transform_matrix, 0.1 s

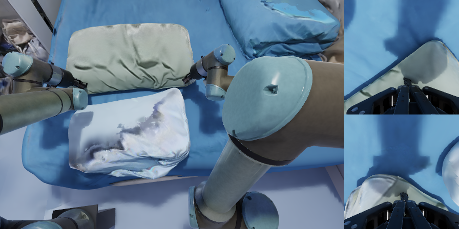R 618 -200 68, 36 31 -88, -64 76 0, 0. L 617 304 67, 38 -27 -88, 57 82 0, 0. Camera 84 -18 759, 43 -12 -89, -12 -99 7
right matrix: -0.676 -0.644 0.358 0.618 -0.566 0.765 0.307 -0.200 -0.472 0.005 -0.882 0.068; gripper: 0.000
left matrix: -0.723 0.574 0.384 0.617 0.505 0.819 -0.274 0.304 -0.472 -0.004 -0.882 0.067; gripper: 0.000

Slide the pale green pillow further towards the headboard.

right matrix: -0.677 -0.643 0.358 0.632 -0.565 0.766 0.306 -0.201 -0.471 0.005 -0.882 0.068
left matrix: -0.725 0.573 0.382 0.631 0.504 0.820 -0.272 0.305 -0.469 -0.005 -0.883 0.066
